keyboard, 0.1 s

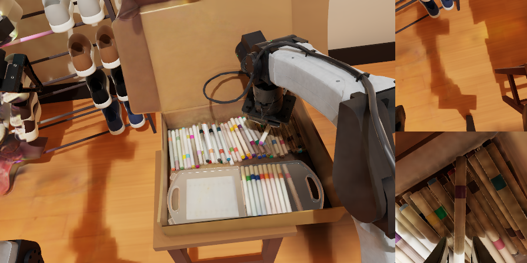R 115 523 445, 13 95 27, 90 0 -44, 21. L -386 310 400, 7 88 46, 99 1 -16, 98. Camera 589, -9 77 63, 99 11 0

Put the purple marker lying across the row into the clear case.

R> f2
